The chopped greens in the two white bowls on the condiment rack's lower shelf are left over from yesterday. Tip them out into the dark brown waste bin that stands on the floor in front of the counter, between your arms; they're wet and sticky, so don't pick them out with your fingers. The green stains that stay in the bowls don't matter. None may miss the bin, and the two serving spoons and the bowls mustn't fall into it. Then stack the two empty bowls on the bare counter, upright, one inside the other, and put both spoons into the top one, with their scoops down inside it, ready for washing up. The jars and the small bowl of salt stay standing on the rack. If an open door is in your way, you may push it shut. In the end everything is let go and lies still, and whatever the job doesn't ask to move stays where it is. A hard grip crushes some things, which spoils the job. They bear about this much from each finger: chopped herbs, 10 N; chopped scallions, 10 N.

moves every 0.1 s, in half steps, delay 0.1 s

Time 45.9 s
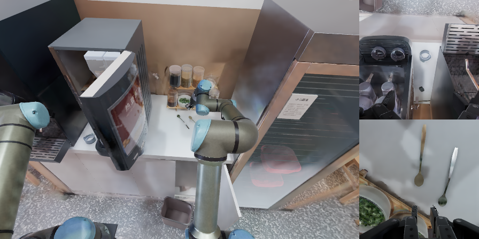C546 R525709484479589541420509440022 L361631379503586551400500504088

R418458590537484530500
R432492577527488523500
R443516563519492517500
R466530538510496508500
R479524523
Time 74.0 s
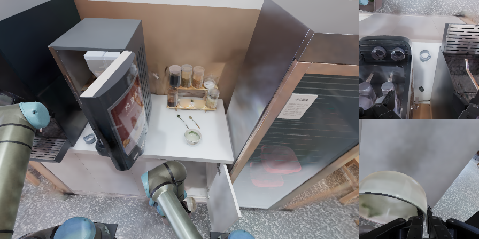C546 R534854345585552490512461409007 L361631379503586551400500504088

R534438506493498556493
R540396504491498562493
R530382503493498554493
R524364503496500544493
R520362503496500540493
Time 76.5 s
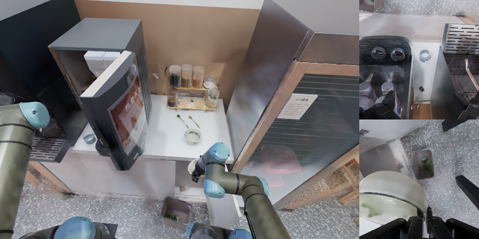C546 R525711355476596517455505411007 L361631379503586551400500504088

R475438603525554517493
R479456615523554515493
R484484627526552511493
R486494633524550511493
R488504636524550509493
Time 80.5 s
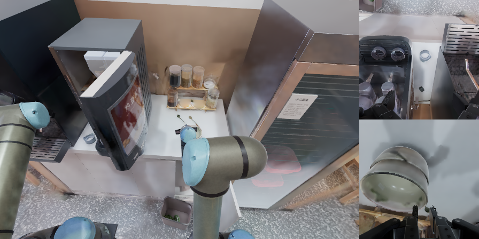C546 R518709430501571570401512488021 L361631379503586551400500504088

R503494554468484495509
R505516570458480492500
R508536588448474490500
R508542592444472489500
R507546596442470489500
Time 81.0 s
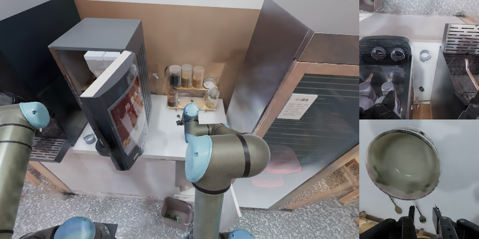C546 R518710444496589546405512470030 L361631379503586551400500504088

R507546596442472489500
R506552586448474490500
R506560576454478490500
R506566550468484493500
R504564534480490495500
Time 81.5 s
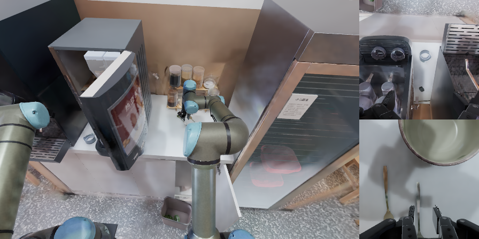C546 R520722463499600506414502449030 L361631379503586551400500504088

R501550512490496498500
R500534508
R500514500
R500506500
hold
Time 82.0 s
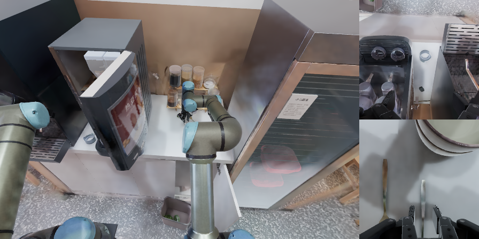C546 R520730466500600499416500446030 L361631379503586551400500504088

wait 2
R500514498500498500500
R500528496500496500500
R500542494500494500500
R500546494
R500538496
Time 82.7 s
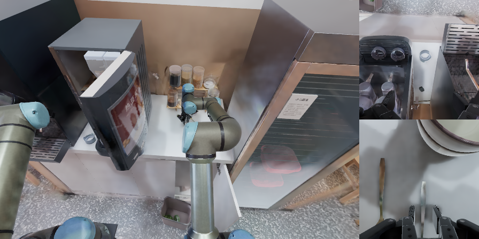C546 R520735466500600500417500445030 L361631379503586551400500504088

R500530498
R500514500500498500470
R500508500500498500470
R500502498500498500472
R500498496500500500487
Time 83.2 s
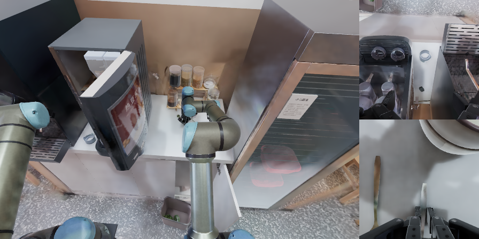C546 R520739466500600500417500444009 L361631379503586551400500504088

R500498500500500500495
R500498498500500500495
R500498500500500500495
hold
hold
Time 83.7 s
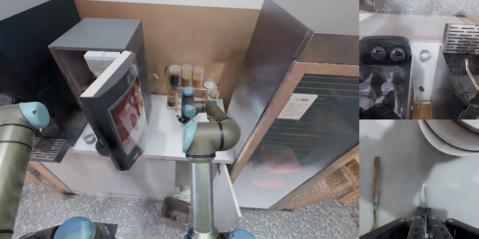C546 R520739465500600500417500444005 L361631379503586551400500504088

hold
R500484500
R500468500
R500428498
R502396496
R513372473494500498495
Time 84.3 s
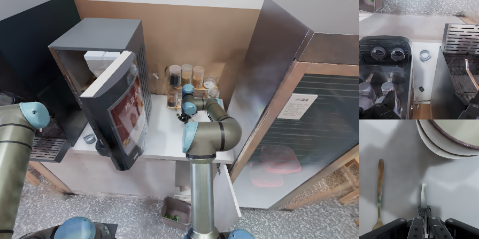C546 R520732465500600500417500444005 L361631379503586551400500504088

R522368451490500494495
R542392412483498487495
R551414390481498485495
R562446367475496483495
R562456365475498483495
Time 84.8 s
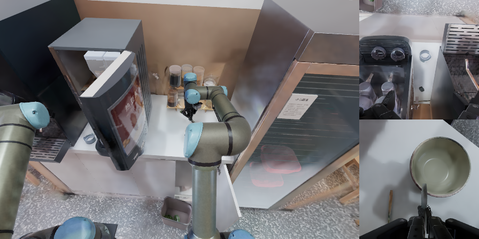C546 R527708448508599488418500443005 L361631379503586551400500504088

R562464363475498481495
R560464367475498481495
R553472386479498483495
R545480404481498487495
R527508439483498487495
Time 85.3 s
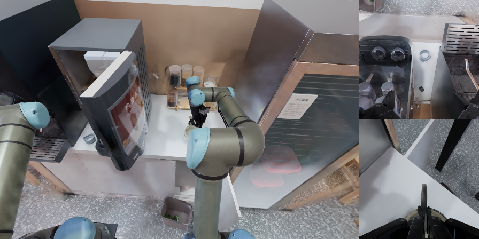C546 R540701419522593470419500441005 L361631379503586551400500504088

R516530463483500487495
R500554492485500487495
R494560504486500491495
R492550510488500493495
R496538508492500496495
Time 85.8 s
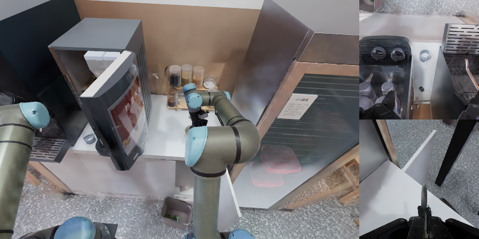C546 R543708414530586459419500441005 L361631379503586551400500504088

R498518504
R498510502
hold
hold
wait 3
R500500500500500500515
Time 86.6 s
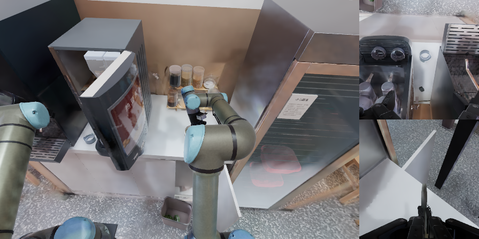C546 R542712414531585457419500441005 L361631379503586551400500504088

R500500500500500500515
R500500500500500500515
hold
R498486504
R494472510
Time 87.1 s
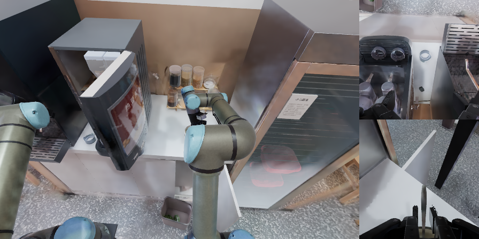C546 R542712414531585457419500441020 L361631379503586551400500504088

R487448523
R484434533502500502500
R487456557512502507510
R495486574517502513510
R503530604527504519509
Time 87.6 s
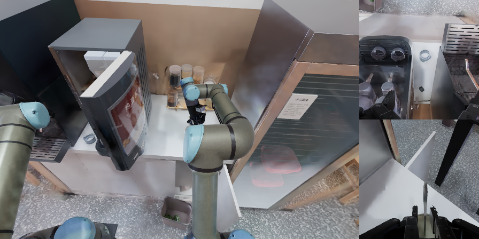C546 R539702422529587461419500441026 L361631379503586551400500504088

R508546623533504524500
R512562635539504526500
R512562637539504526500
R512568627535504526500
R511574617531504523500
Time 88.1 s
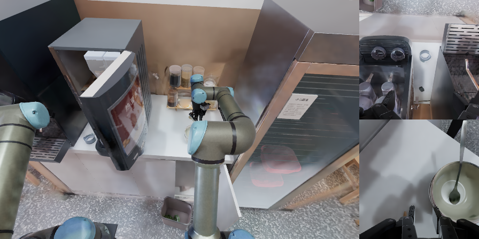C546 R541713450511598485417501444030 L361631379503586551400500504088

R508576582523502517500
R505574556516502511500
R503558522506502504500
R502542510
R500520498
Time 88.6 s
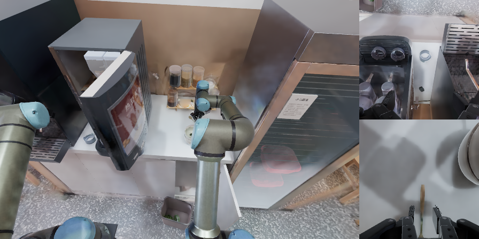C546 R542728466500600500416500446030 L361631379503586551400500504088

R500510498
hold
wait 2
R502514500
R502528500502504500500
R502542500
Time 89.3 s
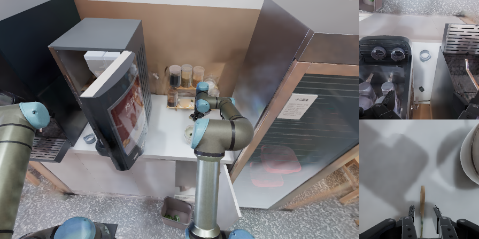C546 R542731466500600500416500446030 L361631379503586551400500504088

R500546498500506500500
R500538500
R500530500
R502516500500500500470
R502508498500500500470
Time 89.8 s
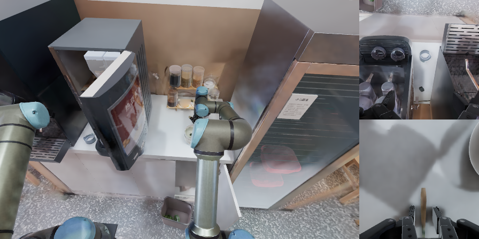C546 R542739466500600500414500448029 L361631379503586551400500504088

R502502498500500500472
R500500500500500500488
R500500500500500500495
R502500500500500500495
R502486500500500500495
R500474500
R500436496498496500495
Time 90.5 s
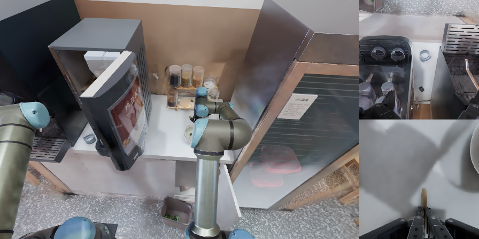C546 R542739465500600500414500448005 L361631379503586551400500504088

R502408494498494498495
R507384472494484492495
R510380452493474488495
R512396424487458481495
R516416411485450479495
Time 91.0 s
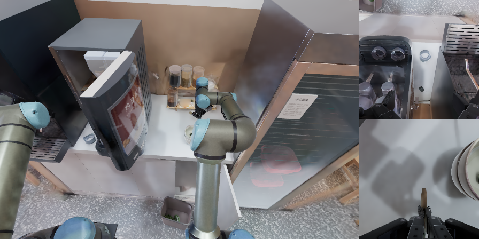C546 R544718459506600496421502438005 L361631379503586551400500504088

R519438399481446475495
R521444397481444473495
R517452401481446473495
R516454405483446475495
R514466421485456479495
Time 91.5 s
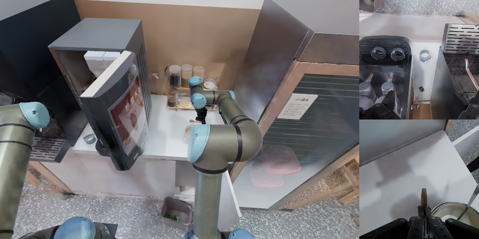C546 R548705437529595489454503411005 L361631379503586551400500504088

R509476432487462481495
R500508460491476482495
R491530476493484482495
R486550493495494484495
R484556497495498486495
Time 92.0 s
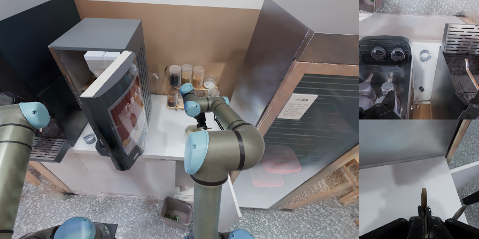C546 R549704426545588489476500403005 L361631379503586551400500504088

R488546501496500490495
R490532504498500492495
R496514504
R496506502
hold
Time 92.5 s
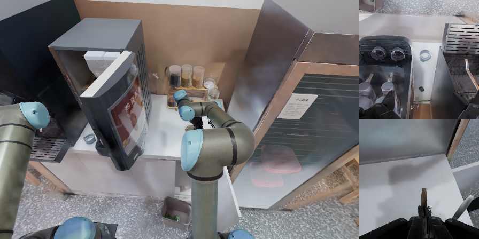C546 R547712426551585487476499403005 L361631379503586551400500504088

hold
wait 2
R500500502500500500515
R500500502500500500515
R500500500500500500515
hold
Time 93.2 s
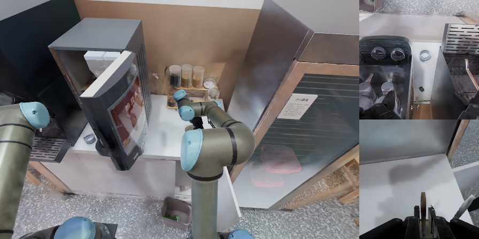C546 R547712426551585487476500403018 L361631379503586551400500504088

R496490500
R490476502
R478440505
R468412504
R456388496502500500540
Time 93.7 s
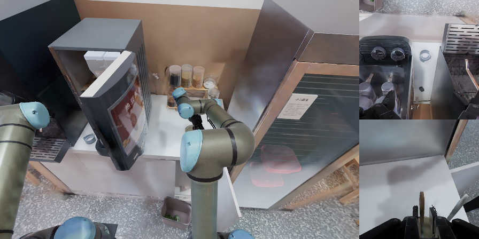C546 R544706426551585487476499403020 L361631379503586551400500504088

R453384486502500500540
R457398482500500500540
R465416484500500500540
R477446487500500500540
R484462491502500500530
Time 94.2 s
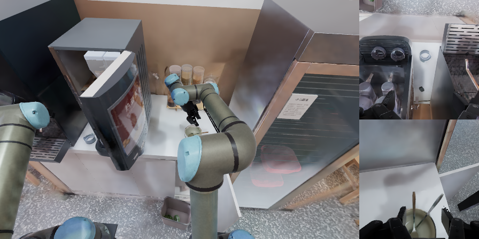C546 R535685423551585487476499403063 L361631379503586551400500504088

R494482496500500500518
R496490500500500500507
R500496500
hold
hold
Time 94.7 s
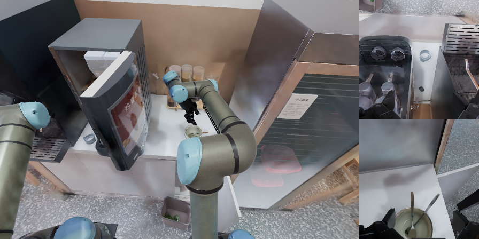C546 R534681423551585487476499403087 L361631379503586551400500504088

hold
hold
hold
hold
hold
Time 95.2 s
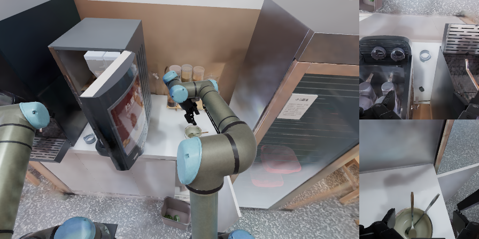C546 R534681423551585487476499403087 L361631379503586551400500504088

hold
hold
hold
hold
hold
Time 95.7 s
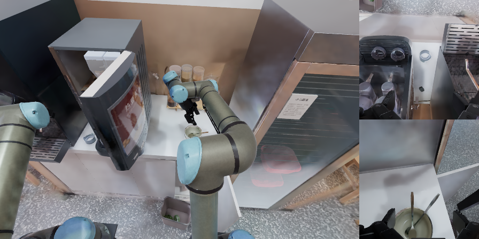C546 R534681423551585487476499403087 L361631379503586551400500504088

done
